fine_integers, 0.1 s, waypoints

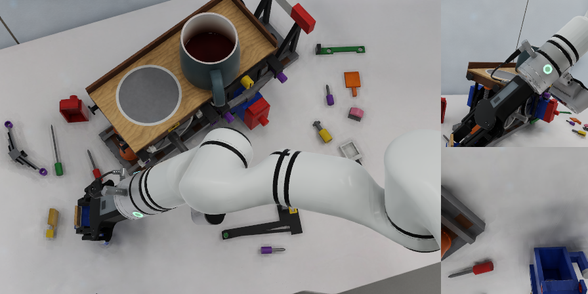R 373 160 70, 15 60 -79, -96 27 2, 37. L 220 135 133, 78 -59 -21, -55 -81 23, 62. Camera 166 10 922, 28 -9 -96, -29 -96 0
37287,15966,7043,-15467,20477,5518,3708,22009,13506,13312,20527,-4240,15319,6200

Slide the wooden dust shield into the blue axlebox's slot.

37379,15972,7287,-15443,20509,5516,3502,21989,13449,13308,20562,-4205,15315,6200
